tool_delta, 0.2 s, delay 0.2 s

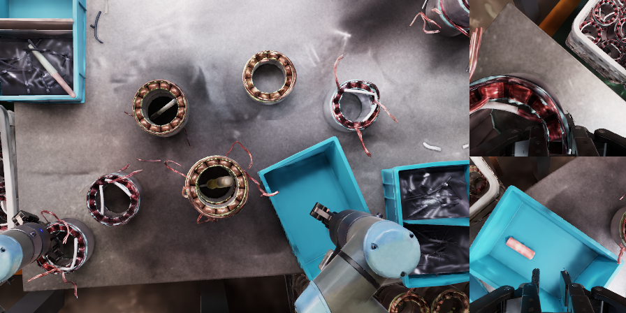R 271 950 -142, 0 100 0, -85 0 53, 26. L -337 1117 -182, 0 100 0, -67 0 74, 23. Camera 1158, 8 100 -1, 100 -8 0

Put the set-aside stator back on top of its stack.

R500500500500500500501 L500500494500500500477
